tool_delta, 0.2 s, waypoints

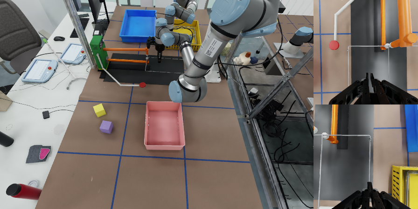R 110 874 1260, 0 100 -1, 6 1 100, 4. L 38 846 1022, -1 100 0, 6 0 100, 12. Camera 1007, 2 82 58, 100 -2 0

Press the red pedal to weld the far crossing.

R501501500500500500496 L564406501500501500490
